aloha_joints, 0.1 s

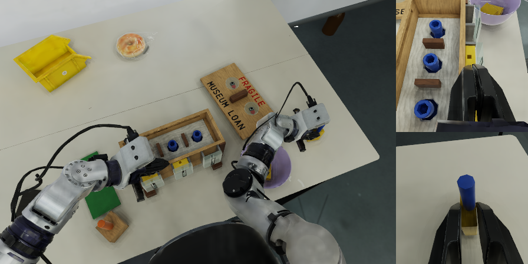R joints -65 7 -82 17 -24 19 -52, 255 -399 40, -14 -84 -52, -99 16 1, 14. L joints -77 72 -65 -17 -67 27 -40, 270 20 150, 5 -82 -57, -100 -6 0, 0. Camera 82 8 688, 40 -14 -91, -34 -94 0
[-1.336, 1.249, -1.134, -0.298, -1.162, 0.467, -0.691, 0.00, -1.132, 0.115, -1.424, 0.304, -0.423, 0.339, -0.905, 0.17]

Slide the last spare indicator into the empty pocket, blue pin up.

[-1.336, 1.249, -1.134, -0.298, -1.162, 0.467, -0.691, 0.00, -1.171, 0.132, -1.404, 0.206, -0.454, 0.440, -0.906, 0.00]
